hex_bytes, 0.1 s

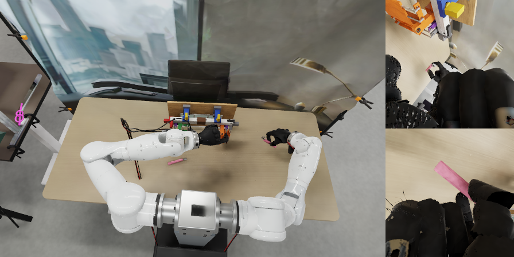R 449 1137 577, -55 82 -18, -13 -30 -94, 11, tips -15 -143 199, -13 -156 193, -21 -125 110, -6 -125 109, 8 -117 98. L 133 959 522, 27 85 44, 90 -39 19, 63, tips -39 103 209, -22 186 206, -19 123 108, -9 124 94, 8 116 92. Camera 1262, 2 86 50, 100 -2 0

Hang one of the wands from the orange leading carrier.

70987986D7717AD7B1FFF80080080080080080080080080080080080080080080078A7EE83371F8538CF78982E82A7FE8257CF7F6800800800800800800800800800
